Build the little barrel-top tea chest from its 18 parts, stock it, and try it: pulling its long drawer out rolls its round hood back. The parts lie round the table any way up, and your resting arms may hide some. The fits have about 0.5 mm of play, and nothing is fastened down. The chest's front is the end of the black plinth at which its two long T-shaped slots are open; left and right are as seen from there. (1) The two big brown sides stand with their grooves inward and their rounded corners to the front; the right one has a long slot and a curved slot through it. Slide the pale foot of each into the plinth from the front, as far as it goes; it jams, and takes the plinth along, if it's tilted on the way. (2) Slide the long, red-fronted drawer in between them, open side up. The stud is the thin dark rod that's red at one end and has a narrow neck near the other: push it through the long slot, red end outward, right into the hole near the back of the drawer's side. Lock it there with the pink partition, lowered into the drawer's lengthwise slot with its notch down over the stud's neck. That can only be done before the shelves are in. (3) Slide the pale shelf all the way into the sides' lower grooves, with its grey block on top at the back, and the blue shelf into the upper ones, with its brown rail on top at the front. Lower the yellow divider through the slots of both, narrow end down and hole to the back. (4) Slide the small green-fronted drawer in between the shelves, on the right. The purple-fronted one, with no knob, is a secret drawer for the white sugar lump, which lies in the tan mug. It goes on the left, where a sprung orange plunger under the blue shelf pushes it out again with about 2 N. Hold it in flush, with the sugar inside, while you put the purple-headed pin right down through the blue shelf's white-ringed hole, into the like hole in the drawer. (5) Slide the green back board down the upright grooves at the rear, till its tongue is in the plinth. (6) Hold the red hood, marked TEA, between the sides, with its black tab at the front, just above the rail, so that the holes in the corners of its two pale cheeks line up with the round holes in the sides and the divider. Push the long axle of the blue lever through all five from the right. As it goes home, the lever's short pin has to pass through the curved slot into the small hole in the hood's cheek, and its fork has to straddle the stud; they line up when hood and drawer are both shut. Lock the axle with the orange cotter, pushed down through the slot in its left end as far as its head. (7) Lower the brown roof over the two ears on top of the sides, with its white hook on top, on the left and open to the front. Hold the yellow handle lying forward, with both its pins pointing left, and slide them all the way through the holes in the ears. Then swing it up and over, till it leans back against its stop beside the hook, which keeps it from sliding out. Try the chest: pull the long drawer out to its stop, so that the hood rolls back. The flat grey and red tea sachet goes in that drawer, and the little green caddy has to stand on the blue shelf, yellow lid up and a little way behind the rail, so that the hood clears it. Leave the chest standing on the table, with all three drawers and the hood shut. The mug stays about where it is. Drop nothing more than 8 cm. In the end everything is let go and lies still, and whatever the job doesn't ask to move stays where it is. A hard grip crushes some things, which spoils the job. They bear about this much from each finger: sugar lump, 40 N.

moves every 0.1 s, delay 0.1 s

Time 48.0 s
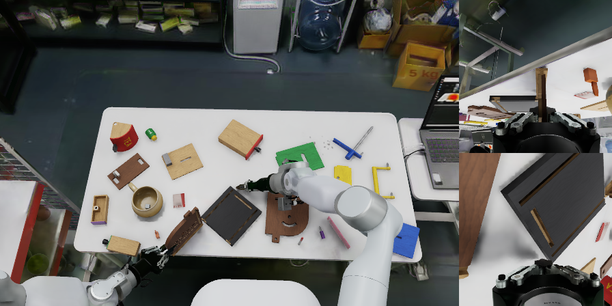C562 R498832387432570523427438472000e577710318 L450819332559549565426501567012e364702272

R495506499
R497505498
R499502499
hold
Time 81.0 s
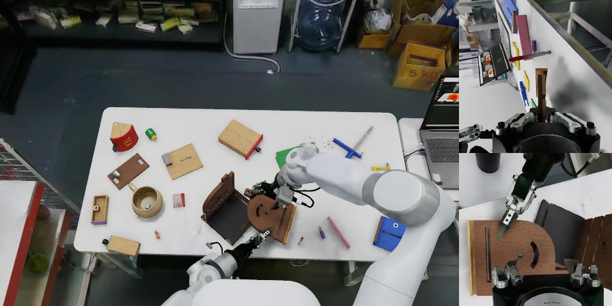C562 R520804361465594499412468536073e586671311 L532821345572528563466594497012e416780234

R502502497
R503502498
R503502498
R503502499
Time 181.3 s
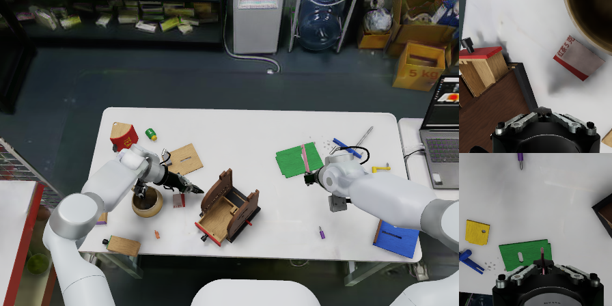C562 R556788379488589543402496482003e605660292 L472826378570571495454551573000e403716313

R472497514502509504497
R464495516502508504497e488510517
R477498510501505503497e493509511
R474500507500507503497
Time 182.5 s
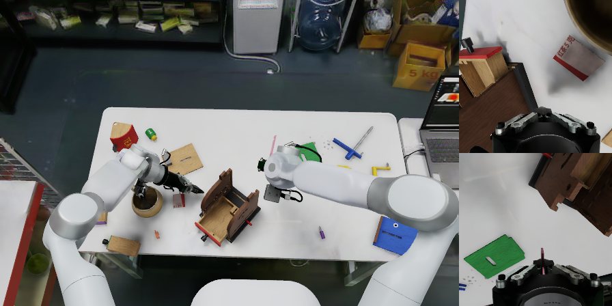C562 R523788385495589545404483524004e587669309 L472826378570571495454551573000e403716313

R466508482494510503497
R478504490497506502497
R480505486496505501497 L499491497499496499500
R478507480494508501497 L498483493498492499500
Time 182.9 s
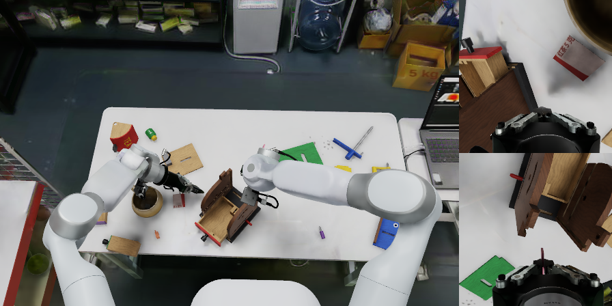C562 R514791380498592540408483535004e581671313 L471826378570571496453551572000e401716313

R469508474493508502497e485517510 L498476491498491498500
R480505483495505501497e493516507 L503481493499495497500
R480506481494504501497 L503482492499494497500
R479507476493507501497 L501480492498492498500
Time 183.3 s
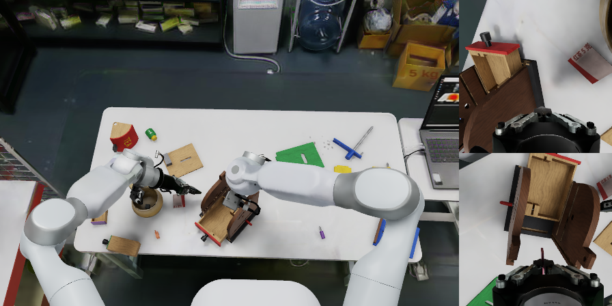C562 R505793373500595532412485545004e576676316 L470820375572570502446554565000e392710307

R474509472492507501497 L499476490498491498500
R483506481495504501497 L502482494499494498500e483495484
R484506481495504501497e495518505 L503483492498495497500e484497484
R482509473493506500497e493523506 L502480492498492497500
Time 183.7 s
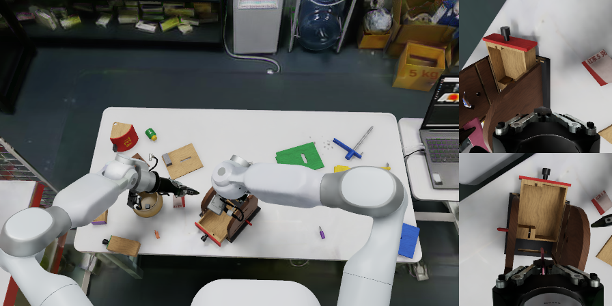C562 R497796364502597524417488554004e571679319 L469812373573568508440556557000e383707300

R476511469492505501497 L499478489498491498500
R483507478494503501497 L501482493499495498500
R487510481495503500497 L502482493499494498500
R485516476494505500497 L500480492498491498500
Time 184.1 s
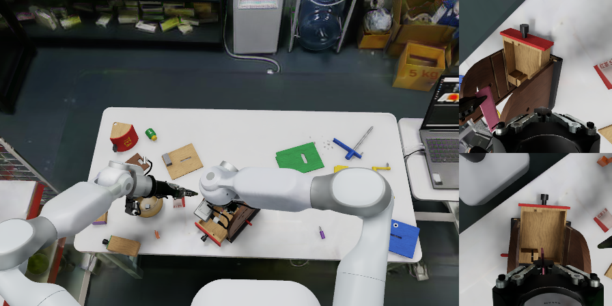C562 R490800354503599515421493561004e567687321 L468805369572567516435560547000e376704292

R482518471493504500497e489528504 L500477490498492497500
R488512481495502500497e495524503 L502483494499495498500
R491514488496501501497 L502486495499496499500
R495517493 L501486495499495499500
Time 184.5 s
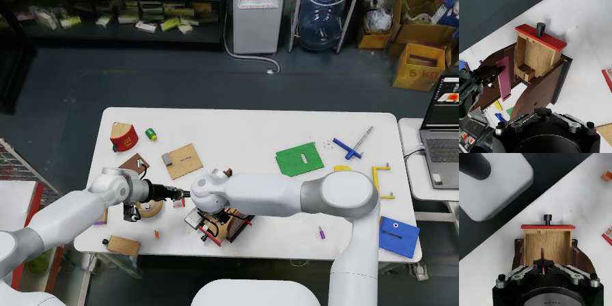C562 R485806346503600507423498564004e563694322 L468799366572566521432562538000e371702286

R497518493498501500497 L500486496499496498500
R498515494 L501489497500497498500
R498512496 L500492498500497499500
R499510496499501500497e501516499 L501493498
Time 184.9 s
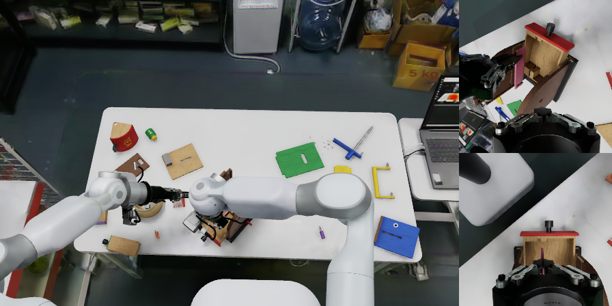C562 R484812344503600506424499565004e562699322 L467795364572565524431564534000e369700282

R499508496e502517499 L501493499500498500500e499493498
R497507495 L500493500500498500500
R498507497 L500495498500498500500
R498507497499500500497 L499496498499498499500
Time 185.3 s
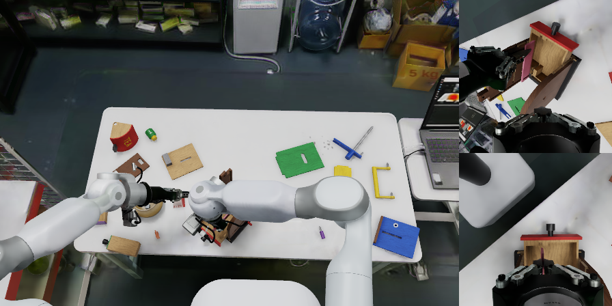C562 R483815343504600505425499566004e562703322 L467793364571565526430564532000e368699281

R499505497 L500497498
R500503498
R500502499e501506499
Re501506499
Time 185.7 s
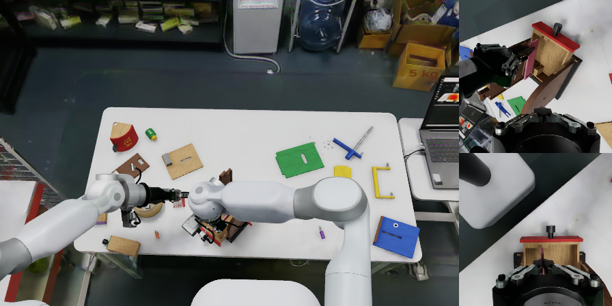C562 R483816343504600505424500566004e561704322 L467792364572565526430565531000e367699280

R499500498
hold
hold
hold
hold
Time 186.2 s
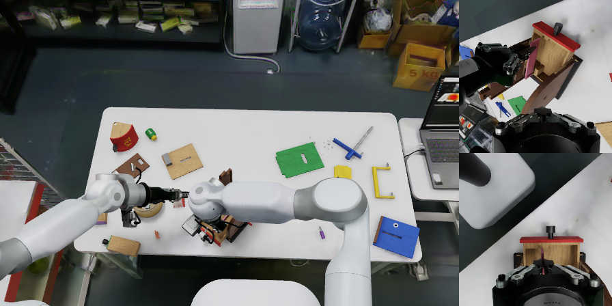C562 R483816343504600505425500566004e562705322 L467792364572565526430565531000e367699280

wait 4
R501500500
R501500500500501499497
R500500499
hold
hold
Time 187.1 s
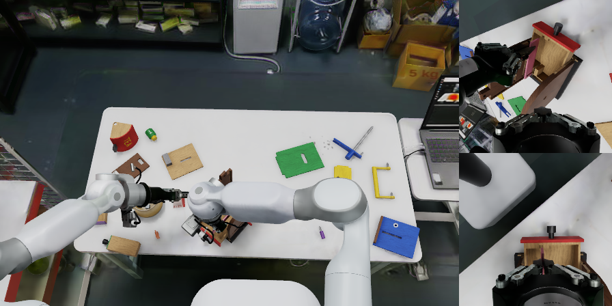C562 R483816342504600504425500566004e561705322 L467792364572565526430565531000e367699280

hold
R500503500
R500505500
R501507500
R501507500
R501507500
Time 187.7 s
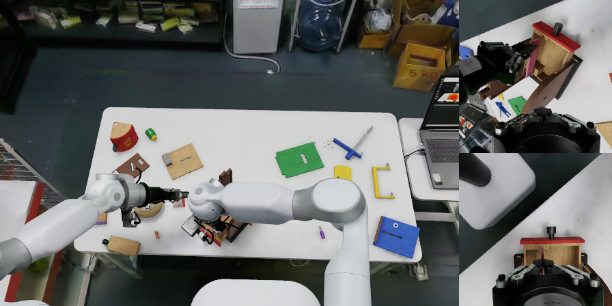C562 R483818342504600504425500566004e561707322 L467792364572565526430565531000e367699280

R500506500e502510499
R500504500e502509499
hold
hold
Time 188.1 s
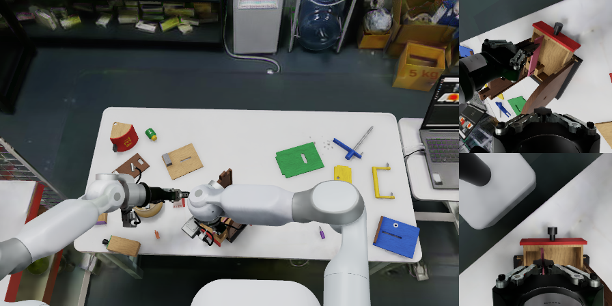C562 R483820342505600504425500566004e561709322 L467792364572565526430565531000e367699280

hold
R502500502
R503500503
R502501502
R501503501501500499497
R501504501502500498497
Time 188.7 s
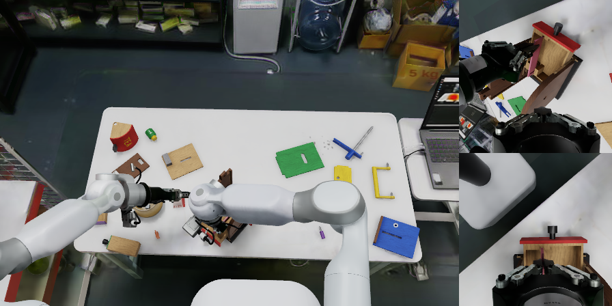C562 R484820343505600505425500566004e561709322 L467792364572565526430565531000e367699280

R500505500
R500506499501500499497e498508499
R500506499e500509499
R499505498501500500497
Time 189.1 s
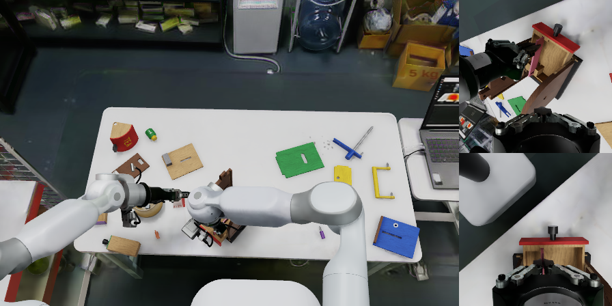C562 R484822343507600507425501566004e560710322 L467792364572565526430565531000e367699280

R499504499
R499503499
hold
hold
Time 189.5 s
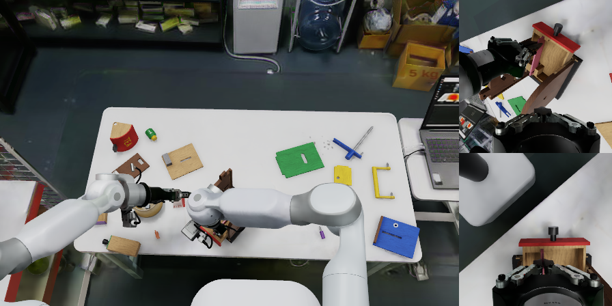C562 R484823343507599507425500566004e560712321 L467792364572565526430565531000e367699280

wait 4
R501500500
R501500501499501501497
R501503501
R501506501
R501504501
R501505501501500499497
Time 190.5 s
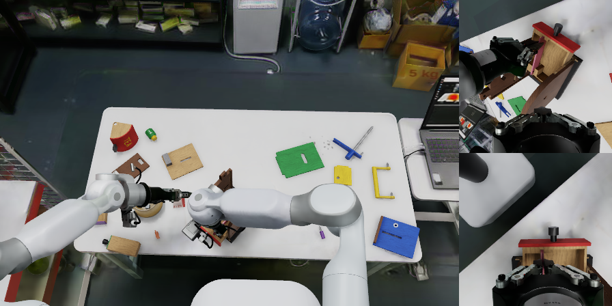C562 R483824343506600507426500567004e560713321 L467792364572565526430565531000e367699280

R501506501
R501507501e500511498
R501506501501500499497e501512497
R500503500
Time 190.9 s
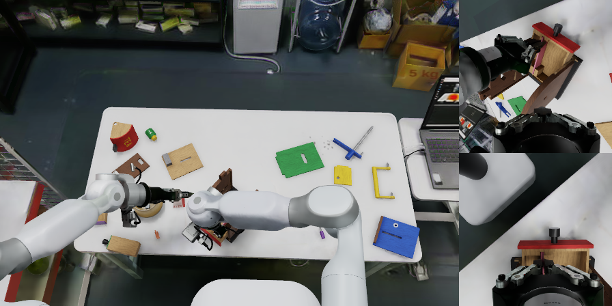C562 R484827343507599508425500566004e560715321 L467792364572565526430565531000e367699280

hold
hold
hold
R501500500500501500514
R501500500500501500509
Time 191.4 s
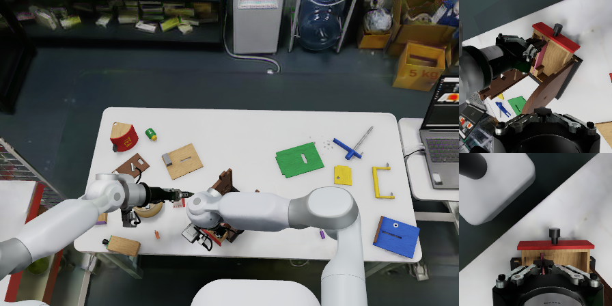C562 R484827343508599508426500567005e560716321 L467792364572565526430565531000e367699280

R500499501500500500506
hold
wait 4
R500497500
R500495499
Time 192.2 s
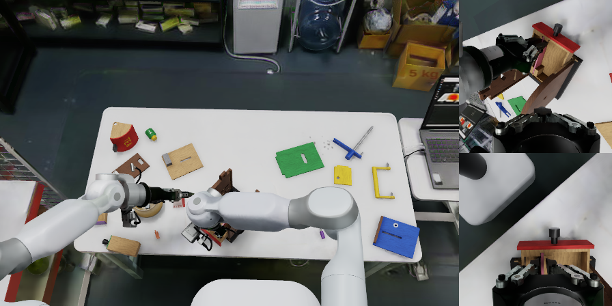C562 R484827343508599508426500567012e560716321 L467792364572565526430565531000e367699280

R499493499
R499492499
R499485499
R499479498
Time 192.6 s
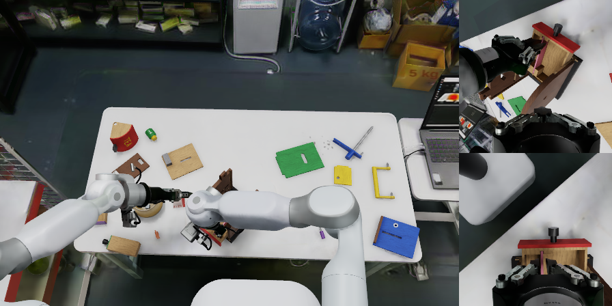C562 R484823343508599508426500567012e560714321 L467792364572565526430565531000e367699280

R497476498
R497476498
R498486499
R499496500
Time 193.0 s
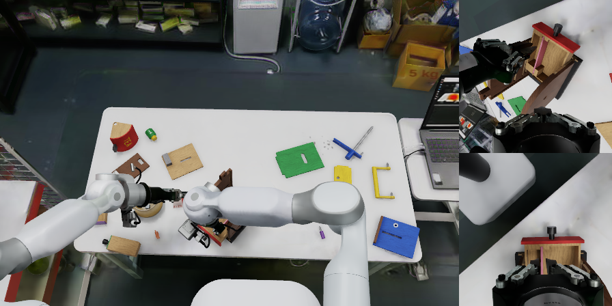C562 R483815342508599508426500567012e561710322 L467792364572565526430565531000e367699280

hold
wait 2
L500512491500497495500
L500523482499494490500
L497533474497494490500
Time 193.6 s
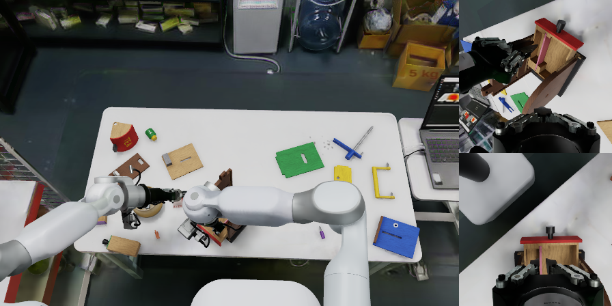C562 R483814342507599508426500567012e561709322 L467793363574560529433568530000e367700279

L498533475497495489500
L498533476497495488500
L496534476497494490500
L497533476497494490500e501524495
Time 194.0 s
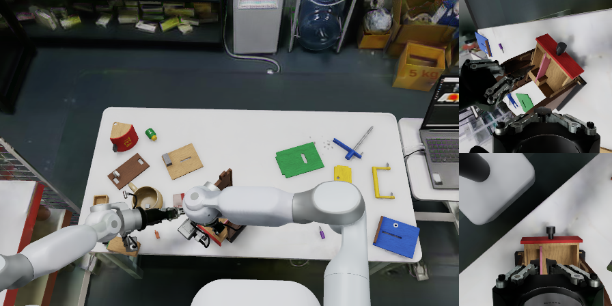C562 R483815342508599508426500567012e561709322 L466806353582546535445581522000e366708276

L499532476497495489500e503526497
L498530480498495490500
L499520487498497494500
L499516489498497495500
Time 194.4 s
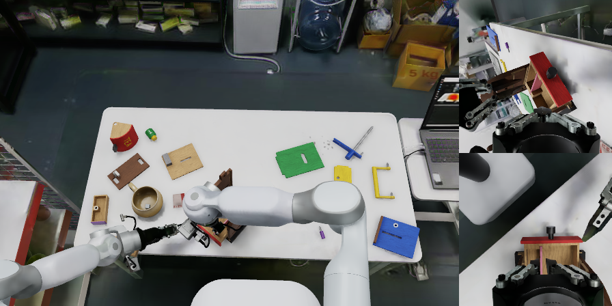C562 R483815342508599508426500567012e561709322 L466816346585536539455588516000e367716276

L499514490499497494500
L500516488499498495500
L499514491499498497500
L500511492499498497500
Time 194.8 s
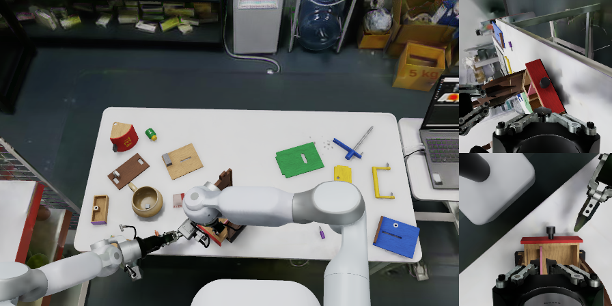C562 R483815342508599508426500567012e561709322 L465821343586530542462591513000e369721276

L500509493499499497500
L500509494499499498500
L500508495500499498500
L500507494500499497500
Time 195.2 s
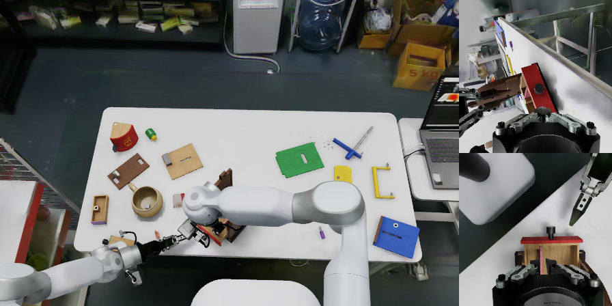C562 R483815342508599508426500567012e561709322 L465823341586527543465593512000e370724276

L500506496
L500504498
hold
hold
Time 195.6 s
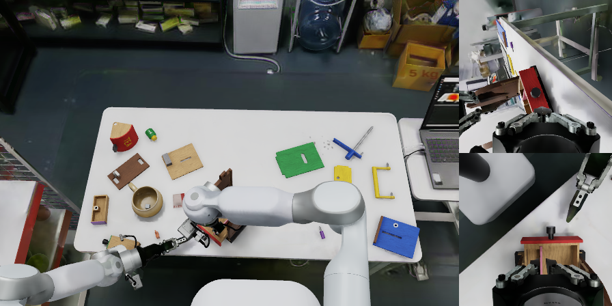C562 R483815342508599508426500567012e561709322 L465825340586526543466593512000e371726277

hold
L507501504
L512503509
L515503511
L514503511
L512502511
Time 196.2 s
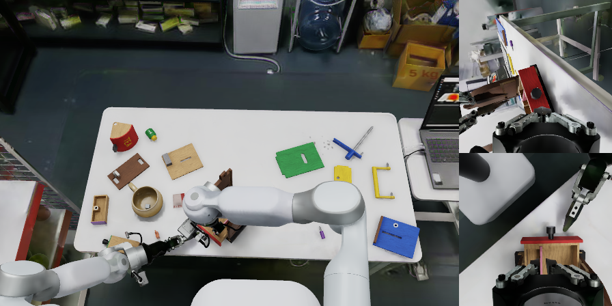C562 R483815342508599508426500567012e561709322 L470826343586526544466593512000e373728279

L510500511
L509499512
L509498513
L506498509
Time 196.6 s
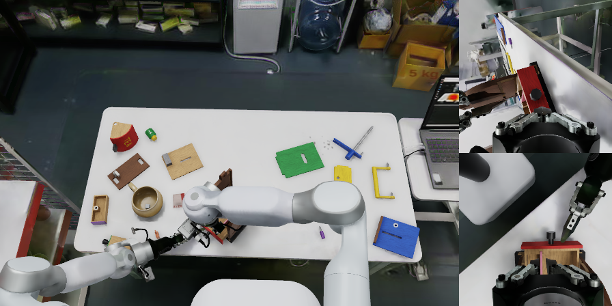C562 R483815342508599508426500567012e561709322 L474827346586526543466593511000e375729282

L504499507
L504500507
L506499508
L504498507e501503499
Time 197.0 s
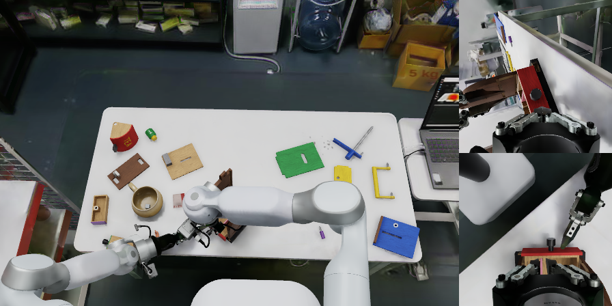C562 R483815342508599508426500567012e561709322 L476827349586526543466593512000e376730283

L503498506e500503498
L503500505
L503501505
L504500505
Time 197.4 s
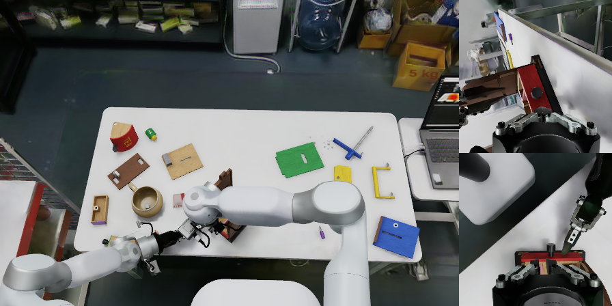C562 R483815342508599508426500567012e561709322 L477826351586526543466593512000e377731283

L503500504
L503499503
L502498503
L502498503
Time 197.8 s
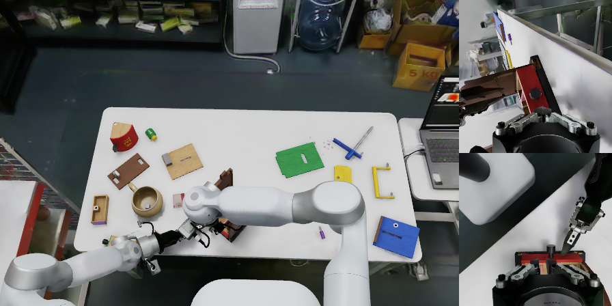C562 R483815342508599508426500567012e561709322 L478827351586526543466593512000e377731283

L502498503
L502498503
L502498502
L502498502
L501498501
L501498501
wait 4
L494498496
L488497492
L489501493
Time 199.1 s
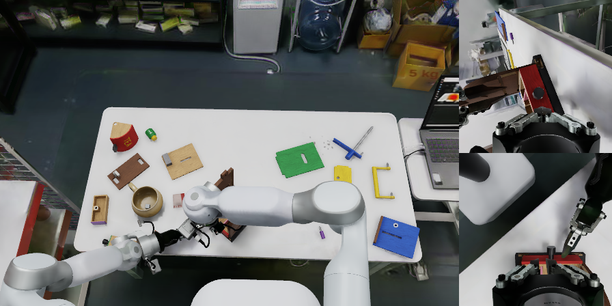C562 R483815342508599508426500567012e561709322 L478825351587525544467594512000e377731283

L488504491
L489504488
L486505488
L491506490
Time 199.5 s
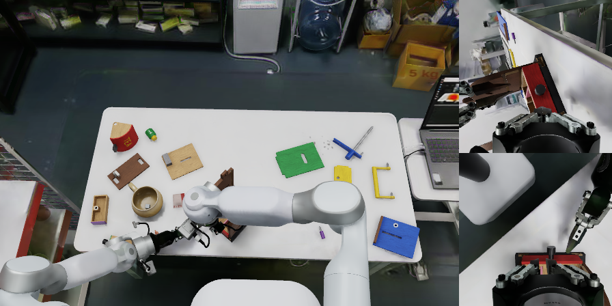C562 R483815342508599508426500567012e561709322 L474823350586524544467594513000e375729281

L492506491
L492506490
L490506489
L490506489
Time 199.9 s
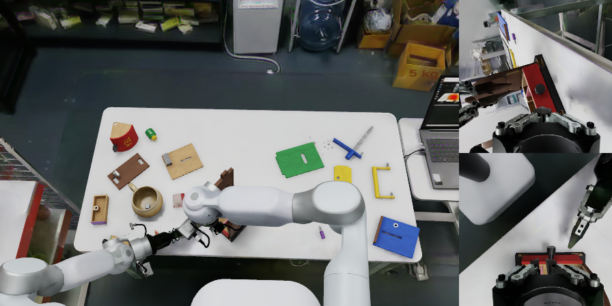C562 R483815342508599508426500567012e561709322 L472823349586524544467594513000e374728280

L490506489
L493507491
L495507492
L496507493
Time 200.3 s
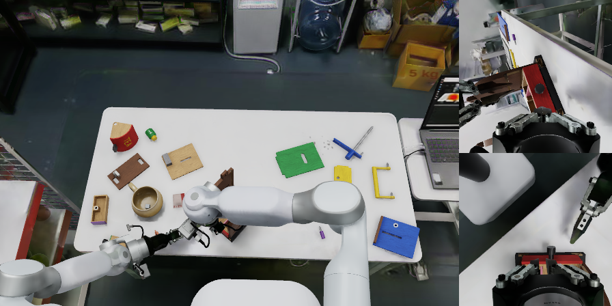C562 R483815342508599508426500567012e561709322 L470823348586524544467594513000e373727279

L496507493
L496507493
L496507493
L497506495
L499504497
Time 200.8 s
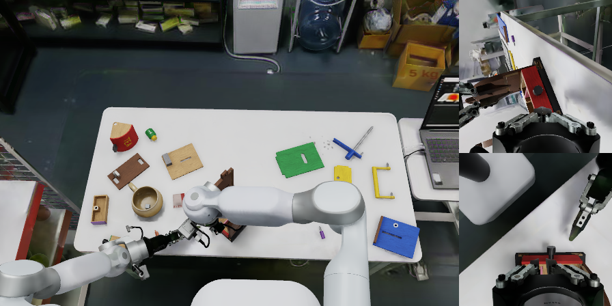C562 R483815342508599508426500567012e561709322 L470824346586525544467593512000e373727279

L499502498
hold
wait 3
L494494512497498506540
L487487524494496512540
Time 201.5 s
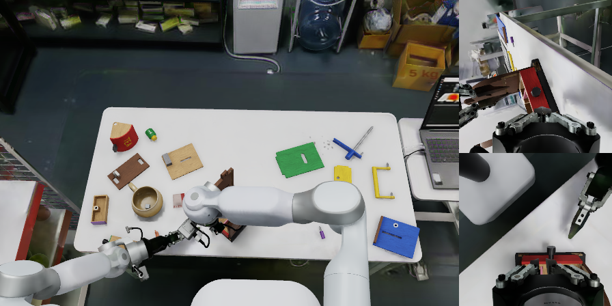C562 R483815342508599508426500567012e561709322 L469825346585528544464593510004e372726278

L491480524497496508537
L494479523498497507517
L490484525495496512506
L493482524498497508500
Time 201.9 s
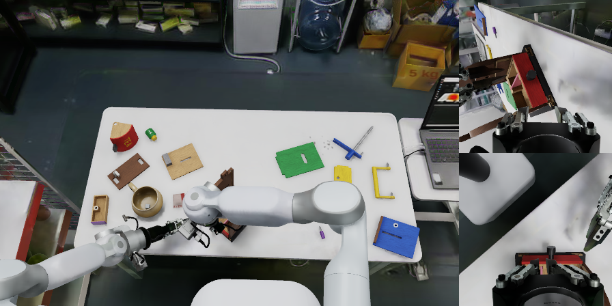C562 R483815342508599508426500567012e561709322 L463822354577546545449586500044e368718277

L495480524498498507500
L488486527494496512500
L493482524498497507500e498493498
L495482524498498508500e500496501
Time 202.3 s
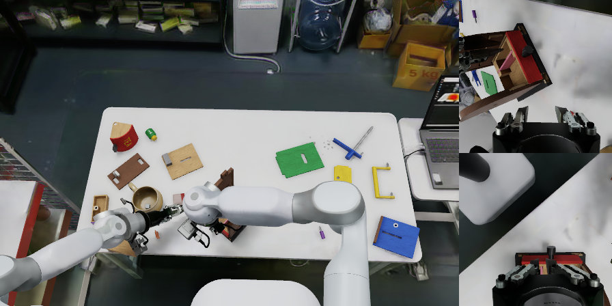C562 R483815342508599508426500567012e561709322 L459816365566559546437577493045e367711277

L487491526494496513500
L488483537495495513500
L489484537495496514500
L487489536495496515500
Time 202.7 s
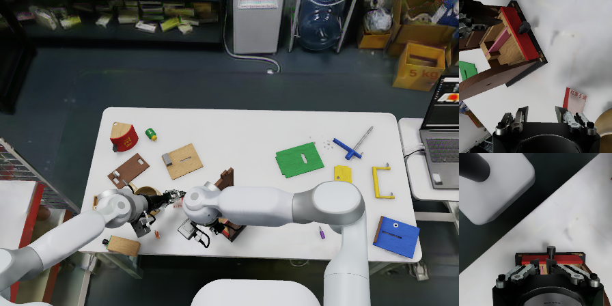C562 R483815342508599508426500567012e561709322 L452815374548577542422560480045e370709282

L487491537495495514500
L487495536495495514500
L486497537495495515500e523503532
L486499537494495515500e528506534
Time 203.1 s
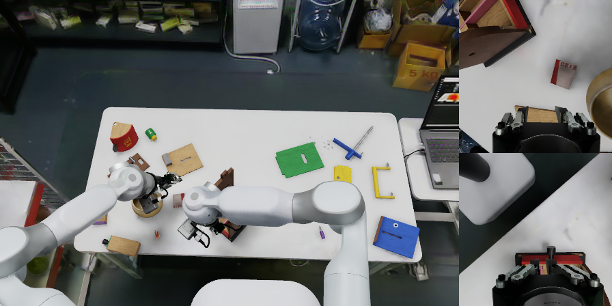C562 R483815342508599508426500567012e561709322 L446815387526589537412538470045e378708294

L488502536494495514500
L487504533495496513500
L488503530496496511500
L488504523496496509500
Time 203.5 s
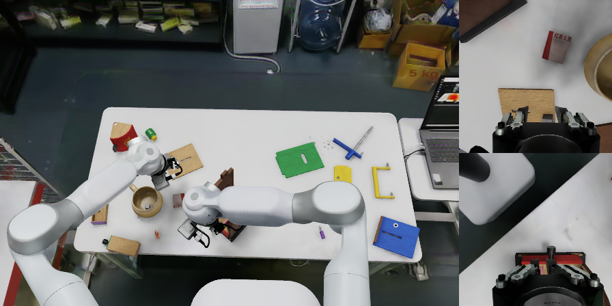C562 R483815342508599508426500567012e561709322 L442817398508595531409520463045e389710305

L494501514498498505500
L495500512499498504500
L494502511498498505500
L496502512498499504500
